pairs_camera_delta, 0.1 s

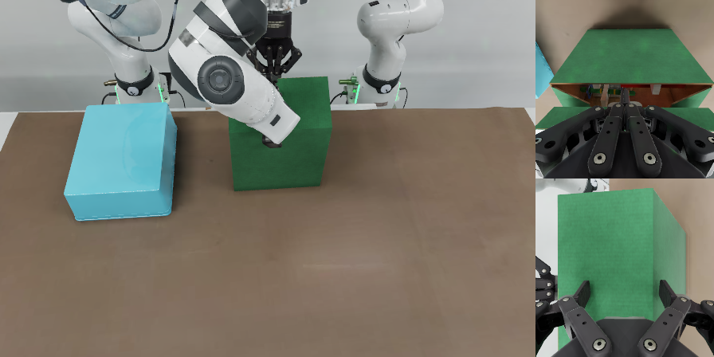R 26 -142 898, 28 -1 96, 6 100 -1, 88. L 13 -222 939, -1 84 55, 100 -4 7, 0. Camera 889, 2 -59 -81

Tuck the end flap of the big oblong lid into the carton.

R: position x=+3 y=+1 z=+7 rotation rx=-0.8 ry=-0.4 rz=+0.3 grip=-1 | L: position x=+8 y=-4 z=-5 rotation rx=-5.5 ry=+0.8 rz=-1.6
